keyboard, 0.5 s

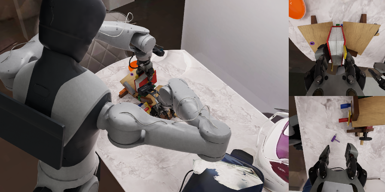R 51 1224 1065, -28 91 31, 75 0 66, 53. L 11 1203 1287, 8 99 12, 71 2 -70, 39. Camera 1398, 0 72 69, 100 0 0

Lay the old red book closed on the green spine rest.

L> d2 f12 w1 x39
